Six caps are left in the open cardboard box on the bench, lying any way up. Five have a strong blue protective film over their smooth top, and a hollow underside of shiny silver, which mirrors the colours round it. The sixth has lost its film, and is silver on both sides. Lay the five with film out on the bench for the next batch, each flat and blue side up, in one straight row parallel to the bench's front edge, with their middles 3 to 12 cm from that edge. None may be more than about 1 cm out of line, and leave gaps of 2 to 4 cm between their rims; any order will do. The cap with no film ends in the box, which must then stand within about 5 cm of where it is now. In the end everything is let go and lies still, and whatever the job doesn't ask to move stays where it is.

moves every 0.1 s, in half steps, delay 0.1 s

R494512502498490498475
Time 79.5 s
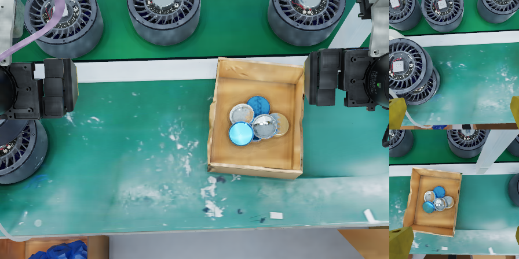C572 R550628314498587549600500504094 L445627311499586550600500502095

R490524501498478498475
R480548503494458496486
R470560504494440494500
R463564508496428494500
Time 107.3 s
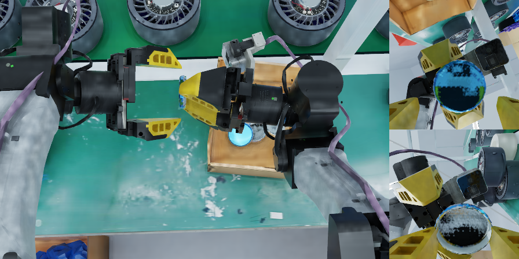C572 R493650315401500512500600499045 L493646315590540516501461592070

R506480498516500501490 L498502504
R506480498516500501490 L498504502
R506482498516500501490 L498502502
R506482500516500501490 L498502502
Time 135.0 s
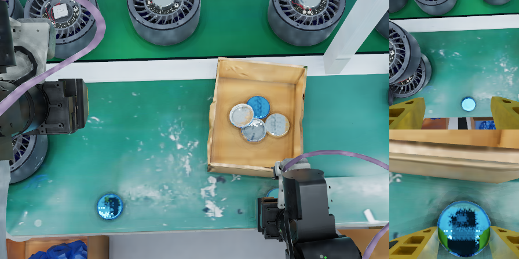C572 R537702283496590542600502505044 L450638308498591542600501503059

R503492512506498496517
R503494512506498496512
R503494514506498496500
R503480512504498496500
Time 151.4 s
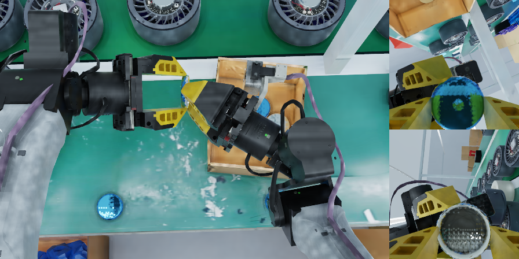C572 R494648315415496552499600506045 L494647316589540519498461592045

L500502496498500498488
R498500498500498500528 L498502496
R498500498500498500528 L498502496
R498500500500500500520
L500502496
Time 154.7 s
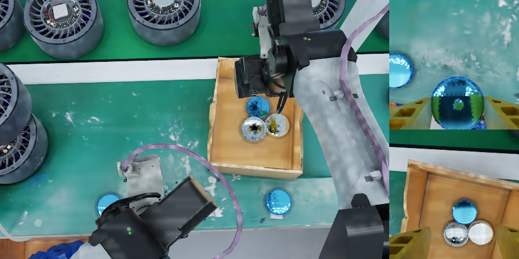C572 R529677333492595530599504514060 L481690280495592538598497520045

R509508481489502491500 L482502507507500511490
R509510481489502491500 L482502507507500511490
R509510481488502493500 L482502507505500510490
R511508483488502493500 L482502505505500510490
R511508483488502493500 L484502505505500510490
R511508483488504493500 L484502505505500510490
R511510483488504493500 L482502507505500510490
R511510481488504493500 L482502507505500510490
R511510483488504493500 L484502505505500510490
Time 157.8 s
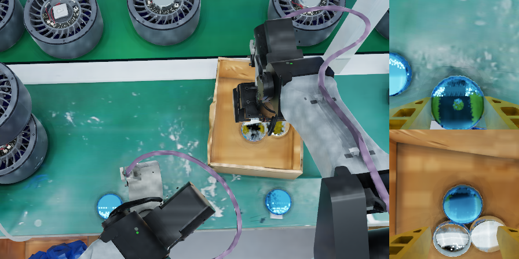C572 R530696326498598521600501507060 L479700279491592537598502519045

R501538518510506501500 L499520516508498501490
R501522512508504499500 L497510514508500501490
R504514504 L493506510506500502490
R504512498 L489504507506500504490
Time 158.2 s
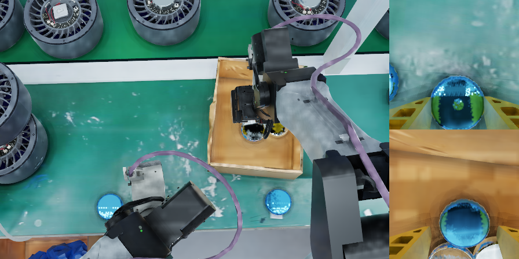C572 R529701329497597526600501506060 L480703281492592539598500519045

R504512494 L490504505504498504490
R505512490 L488502505504498504490
R505514490496504498500 L486502503504498506490
R505514488496504498500 L486504503504498506490
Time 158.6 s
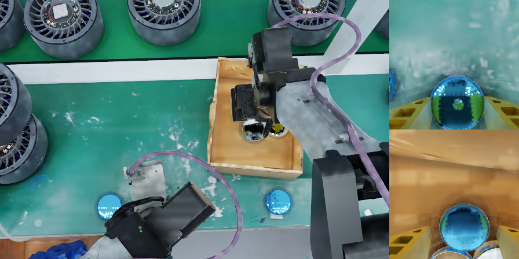C572 R529701330497596527600501506060 L481703281493592540598499519045

R505514488496504498500 L486504503504498506490
R505512488496504498500 L486504503504498506490
R505512488 L486504503502498506490
R505512488 L486502503502498506490
R505512488496504498500 L486502501502498506490
R505512488496504498500 L486502501502498506490
R505512490 L486502501502498506490
R502508494 L486502503502498506490
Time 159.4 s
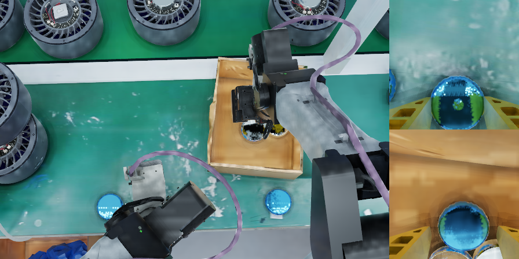C572 R530702329498597526600501505060 L481703281493591540598499519045

R500504498 L488502503502498506490
L490502501
L492502499
L492502499
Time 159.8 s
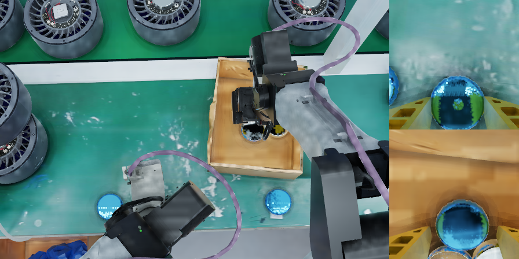C572 R530703328498597525600501504060 L480703282492591541598500520045

L492502499
L494502500
L494502500
L494502500
L494502500
L494502500
L494502500500500502516
R500500502 L496502500500500502516
R500502502500500500472 L498502500500500502512
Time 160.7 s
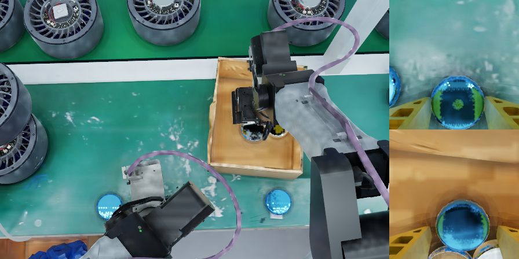C572 R530703328498597525600500504060 L479703282491591541598500520053

R500500502500500500472
R500498502500500500485 L498484502
R500496502500500500488 L500468502
R500498502500500500488 L498422504
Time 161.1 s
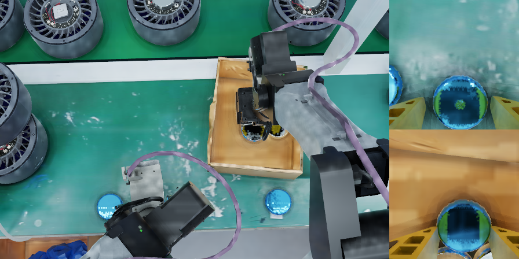C572 R530703328499597525600500504044 L479703281490591540598502520059

R500498502500500500488 L499380510
R500486502 L476356526502506498500
R500476502 L448358533498510504500
R500434504 L422370535491516507500
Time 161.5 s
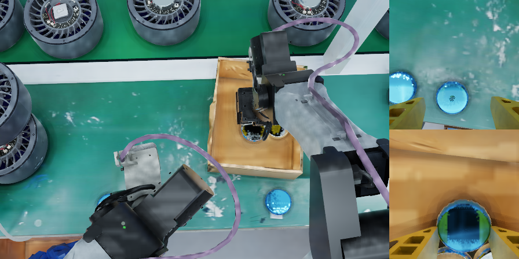C572 R530703328499597525600500504044 L478685287493589546597496522059

R500392504 L425376537487526507500
R500350502 L435378542490534505500
R498330494 L445376546492538501500
R490370439500494500490 L451380547492540499500
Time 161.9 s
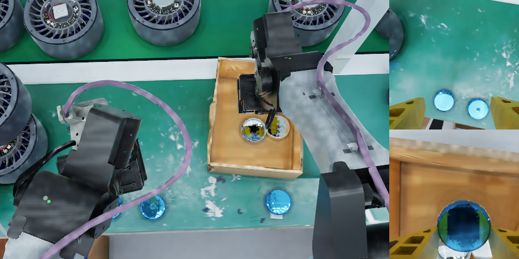C572 R530690331498596526600501504044 L463664296489589544597501524059

R479416390494490500490 L455378549494540498500
R472468348490486499490 L467394542496538496500
R471492338490484499490 L476410534496536496500
R470502344492486499490 L491438519496530494500
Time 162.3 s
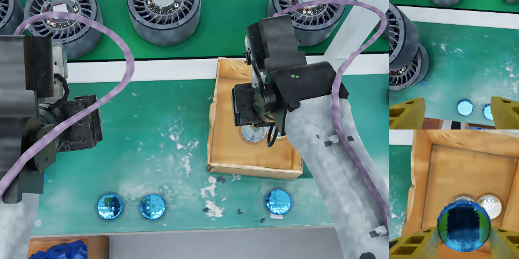C572 R525677317496596527599501511044 L451645306491590543599503514059

R470500354496488500490 L499456510498524494500
R473518366498490500490 L512474501499518492500
R478538372500492500490 L514482499501514492500
R490576409 L516484503503510492500
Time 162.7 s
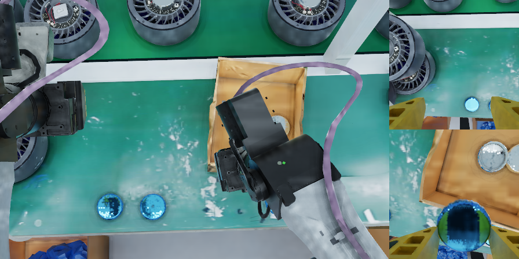C572 R518679293493596525597501523044 L449640307494591541600504506059

R498600446500504498490 L514486505505506492500
R501602486502508500490 L512484507507506492500
R495590512510508505490 L511482509509504493500
R484550527513506509490 L511482509509504493500
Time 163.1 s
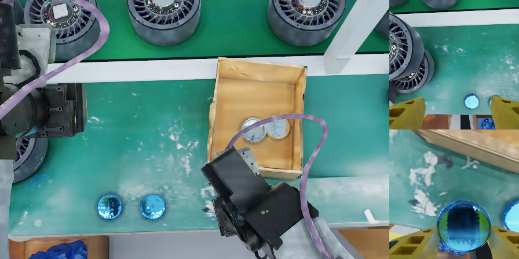C572 R520697280497598518597498525044 L449640307495592540600503504059

R482520531515504509490 L511482509509504493500
R482498531515502509490 L511482509509504493500
R486496523512502507490 L511482509509504493500
R493498512508502503490 L511482509509504493500
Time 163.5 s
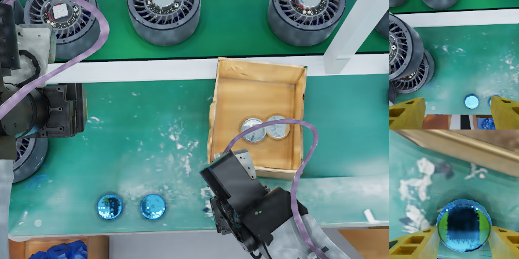C572 R518703282495597522597500523044 L449640307495592540600503504059

R497498508 L511482509509504493500
R500498506 L510484507506504494500
R502496506 L506488506506502496500
R500496504 L504494504
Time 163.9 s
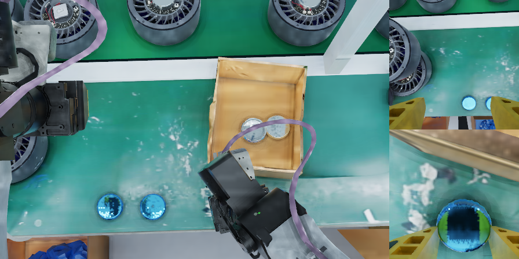C572 R517703283494597524597500523044 L450638308498591542600501503059

R500496504 L502496502
R500496504
R502496504 L502496502
R502496504
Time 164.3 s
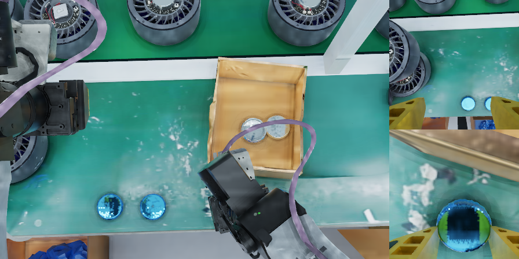C572 R518703283494597524597500523044 L450638308499591542600500503059

R502496504 L500496502
R502496504
R502496504
R500496504
R500496504
R500496504
R500496504
R500496502
R500496502
R500496502
R500496502
R500496502
R500496502
R500496502
R500496502
R500496502
hold
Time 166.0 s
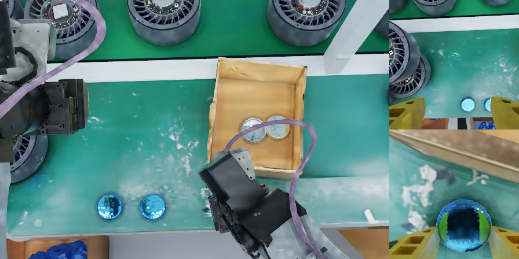C572 R518703283494597525597500523044 L450638308499590543600500503059

hold
hold
hold
R501500492
R503500484
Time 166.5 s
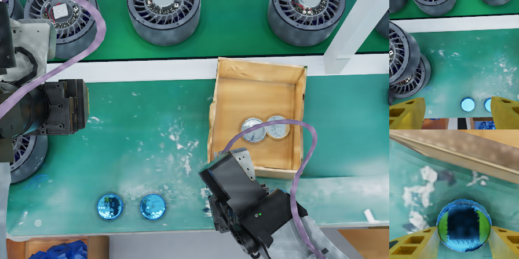C572 R517703283494597525597500523044 L450638308499590543600500503059

R505502484
R505504486
R507506490
R505504492
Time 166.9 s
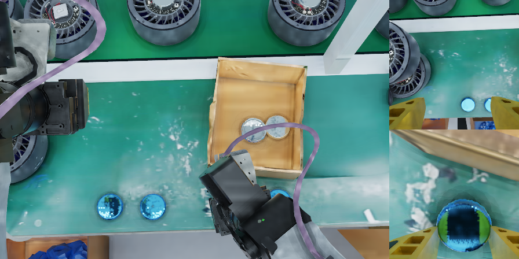C572 R518702282493596527597501523044 L450638308499590543600500503059

R505504492
R503504492
R502504494
R502504494
R502504494
R502504494
R502504494
R502504494
R502504494
R502504494
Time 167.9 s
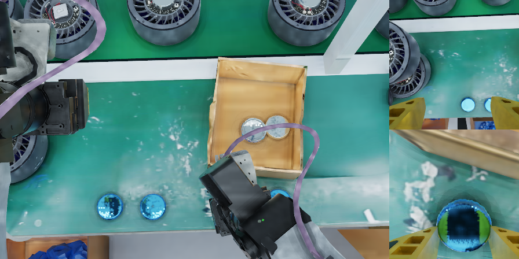C572 R518702282494596526597500523044 L450638308499590543600500503059

R502504496
hold
hold
hold
R500502498498500500516
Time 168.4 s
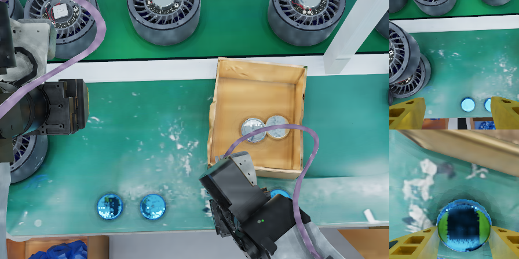C572 R518702282494596526597500523044 L450638308499590543600500503059

R500500498498500500516
R500500500498500500513
R500500500
R500486500
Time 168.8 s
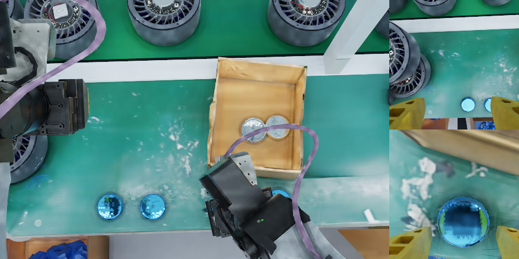C572 R518703281494597525597500523059 L450638308499590543600500503059

R498470502
R498430504
R493390508
R499372520504514504509
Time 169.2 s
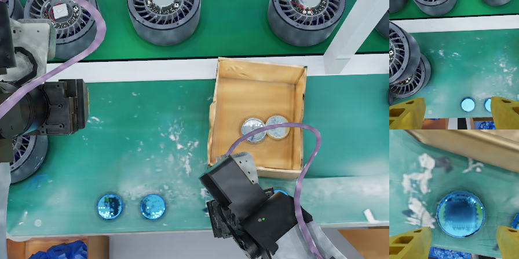C572 R518698281495597524597499523060 L450638308499590543600500503059

R511374521500526502509
R524416530494548498505
R532450538492562495500
R533482546492572495500
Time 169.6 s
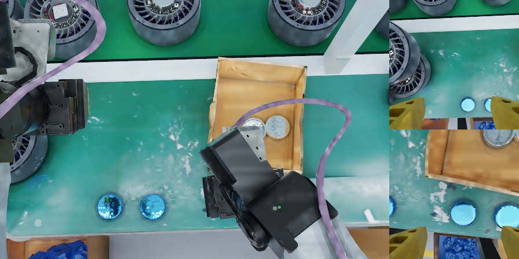C572 R517680287496596528600502509068 L450638308499590543600500503059

R529490552496576498500
R524486562502578500500
R522484568506578502500
R521484570508580503500
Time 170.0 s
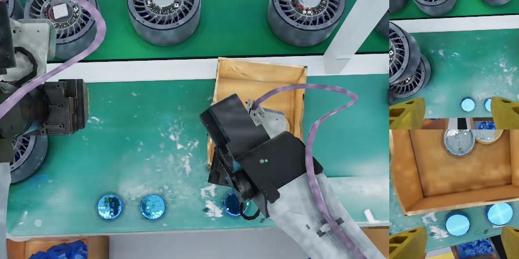C572 R521680294508597521596498473068 L450638308499590543600500503059

R521486570508580501500
R521488572508580501500
R523488570506580500500
R526488568506580500500
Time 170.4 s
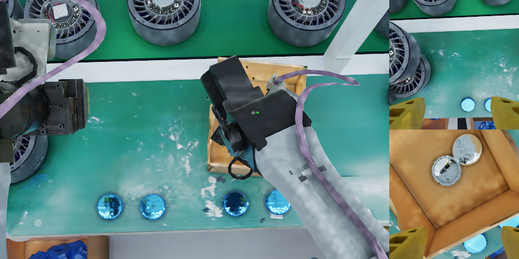C572 R523679305516597518579499439068 L450638308499590543600500503059

R526488564506580498500
R523490552504570498500
R523492542502562498500
R520492527502546498500
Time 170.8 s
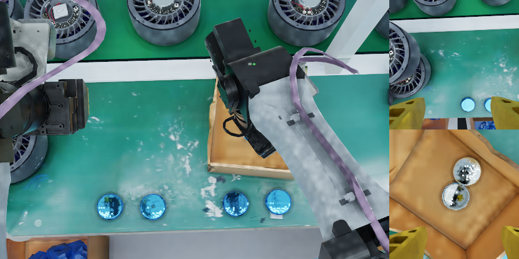C572 R525679315521597513552500415068 L450638308499590543600500503059

R519492519500534496500
R513492509500522496500
R512492505500514496500
R512492501500508496500
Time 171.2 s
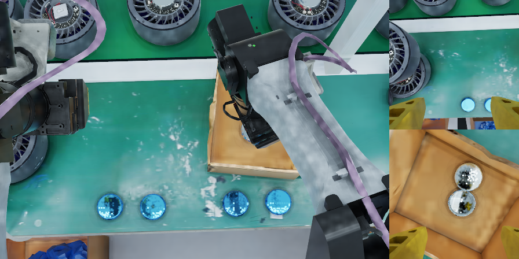C572 R526679318522597510538501407068 L450638308499590543600500503059

R512492503498506496500
R512492503
R512492503
R512494505
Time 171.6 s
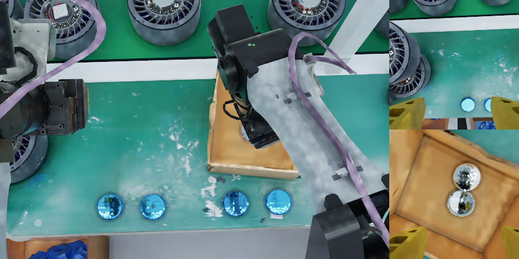C572 R527679318523597510536501407068 L450638308499590543600500503059

R512494505
R510494505
R510494505
R510492505
R510492505
R510492505
R510494505
R510494505
R510496503
R510496501
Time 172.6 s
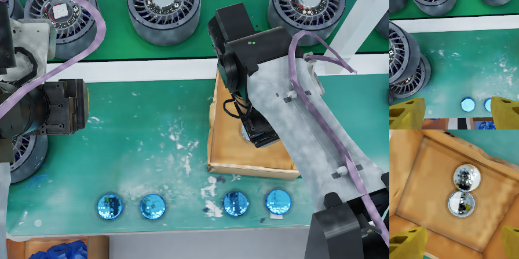C572 R527679318523597509536501407068 L450638308499590543600500503059

R508496503
R508496503
R508496503
R508496503
R508496503
R506496502
R504498500
hold
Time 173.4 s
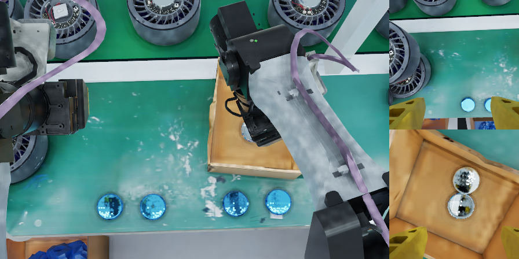C572 R528678319524597509535500406068 L450638308499590543600500503059

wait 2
R494526498500504500500
R486550495500510500500
R484590495500512500500
R482618495500512500500
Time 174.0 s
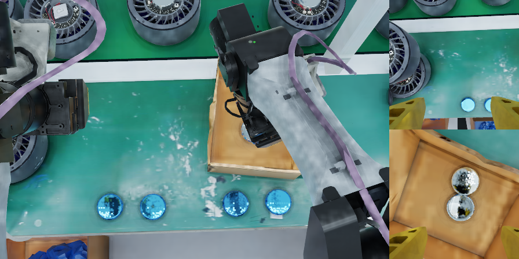C572 R528682318525597507532499405068 L450638308499590543600500503059

R482614501504506502500
R483596509510504505500
R485564515514500505500
R485544517512500505500
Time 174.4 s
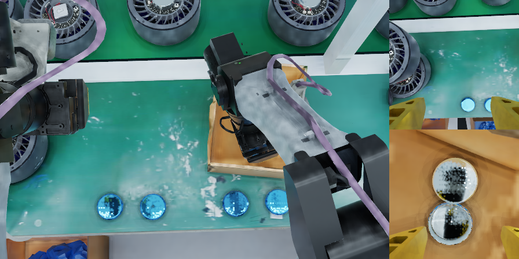C572 R528698316527596503528495404068 L450638308499590543600500503059

R487526513508498505500
R487516507506498502500
R490510499
R492510495
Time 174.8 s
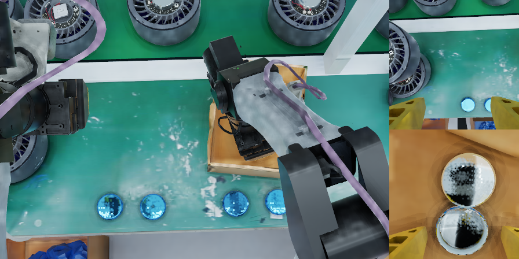C572 R527701318525597507527500404068 L450638308499590543600500503059

R494510494
R495510492
R495510492
R495510492
R495510492
R495510492
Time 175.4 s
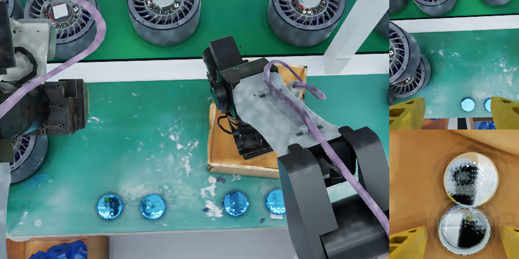C572 R526702318525597507527500404068 L450638308499590543600500503059

R495508492
R494506496
R496504496
R496504496
R496504496
R496504496
R496504496
R496504496
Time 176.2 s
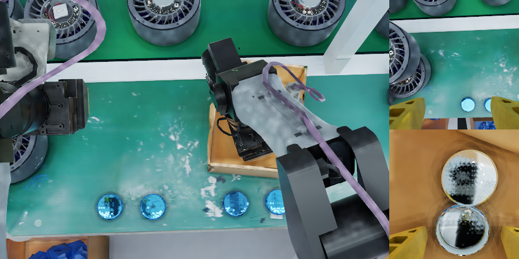C572 R526702318525597507528500404068 L450638308499590543600500503059

R498504496
hold
hold
hold
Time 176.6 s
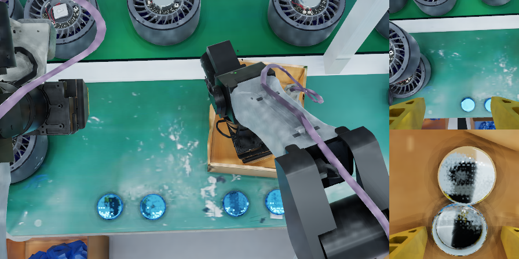C572 R526703317525597507528500404068 L450638308499590543600500503059

hold
R498498504 L506504502498498494511
R498498504 L514508503497494488511
R498498504500500500464 L524514506494490476506
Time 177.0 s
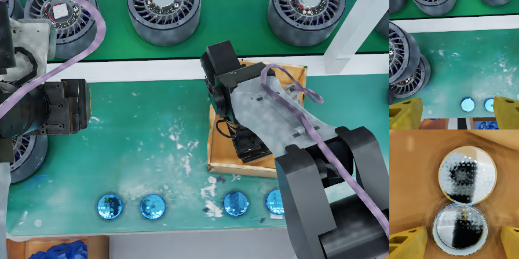C572 R526703317525597507528500404068 L450638308499590543600500503067

R498498504500500500464 L534520508492484465500
R498498504500500500480 L539526511489480459500
R498498504500500500488 L544528509487478455500
R498498504500500500488 L544530509485476455500
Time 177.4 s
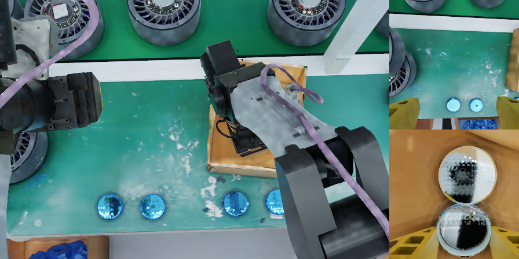C572 R526703317525597507528500404045 L454639309509590542599486509069

R500498504500500500488 L546532507483476453500
R500486504 L546532507481476453500
R500474504 L544530507481476453500
R500426502 L544528507479476453500
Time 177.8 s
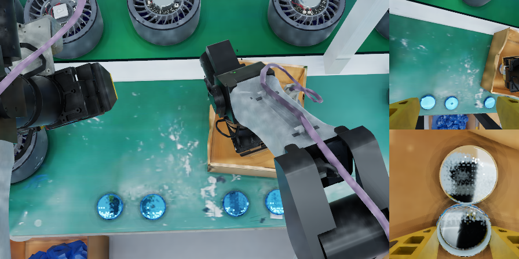C572 R526703318525597507528500404045 L460641310523590538593468520069

R500380500 L544526505479476455500
R492350505505500508490 L544524505477476454500
R486340507509500517490 L542522503477476454500
R465402514514500535490 L542522503475478454500
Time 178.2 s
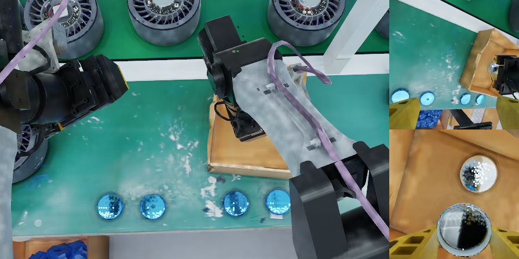C572 R524687322523597512528505404045 L465643311536586535582453532069

R446466522517498553490 L542520501473478454500
R431508536524494566490 L540518501471478454500
R422512555533492574490 L540516501471478454500
R413490572545486577490 L538514499469478454500
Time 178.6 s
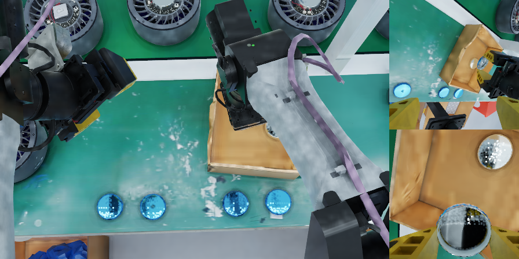C572 R518681324504598518525517405045 L470644312549581532568442545069

R406464584555482580490 L538514499469478456500
R408442582563476578490 L538512499467480456500
R415428575565472576490 L538510499467480456500
R422410563569466573490 L536508496465480456500
